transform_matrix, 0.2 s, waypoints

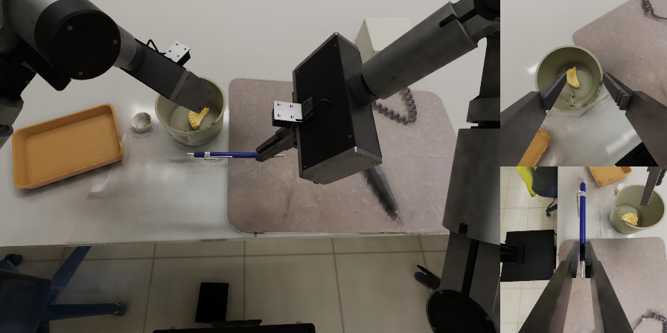R 465 -74 173, 2 55 -84, 100 -5 -1, 8. L 608 46 142, 37 -27 -89, -61 -79 -1, 49. Camera 269 -41 555, 41 -3 -91, -4 -100 1
right matrix: 0.049 0.999 0.020 0.465 0.836 -0.052 0.546 -0.074 0.547 -0.009 -0.837 0.173; gripper: 0.008
left matrix: 0.700 -0.608 0.374 0.608 -0.542 -0.794 -0.274 0.046 0.464 -0.011 -0.886 0.142; gripper: 0.049

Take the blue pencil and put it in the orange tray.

right matrix: 0.049 0.999 0.020 0.465 0.836 -0.052 0.546 -0.074 0.547 -0.009 -0.837 0.172; gripper: 0.000
left matrix: 0.540 -0.798 0.269 0.571 -0.722 -0.603 -0.338 0.023 0.432 -0.011 -0.902 0.159
